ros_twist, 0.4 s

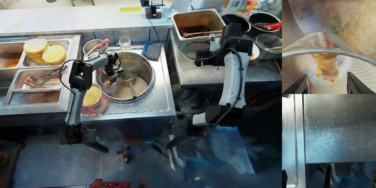R 273 -386 386, 45 2 -89, -3 -100 -4, 98. L 429 165 37, 1 7 -100, -77 -63 -5, 45. Camera -188 -34 968, 46 -2 -89, -6 -100 -1

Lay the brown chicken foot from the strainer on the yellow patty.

right_twist: {linear: {x: 0.000, y: 0.000, z: 0.000}, angular: {x: 0.00, y: 0.00, z: 0.00}}
right_gripper: {position: 0.098}
left_twist: {linear: {x: -0.002, y: 0.003, z: -0.035}, angular: {x: 0.01, y: 0.00, z: 0.00}}
left_gripper: {position: 0.045}
